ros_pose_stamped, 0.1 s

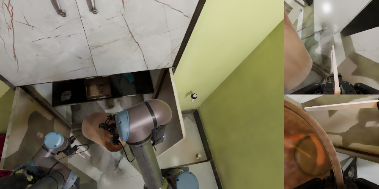R 375 111 905, 36 67 -65, 16 64 75, 10. L 260 306 936, 6 5 -100, -64 77 0, 9. Camera 52 -32 2183, 38 -10 -92, -9 -99 7
right_pose: {position: {x: 0.3751, y: 0.1111, z: 0.9052}, orientation: {x: 0.147, y: 0.897, z: 0.396, w: 0.134}}
right_gripper: {position: 0.0103}
left_pose: {position: {x: 0.2600, y: 0.3056, z: 0.9356}, orientation: {x: -0.342, y: 0.939, z: 0.014, w: 0.039}}
left_gripper: {position: 0.0089}

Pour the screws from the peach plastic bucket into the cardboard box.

right_pose: {position: {x: 0.3056, y: 0.0622, z: 0.8011}, orientation: {x: 0.099, y: 0.959, z: 0.255, w: 0.066}}
right_gripper: {position: 0.0004}
left_gripper: {position: 0.0001}
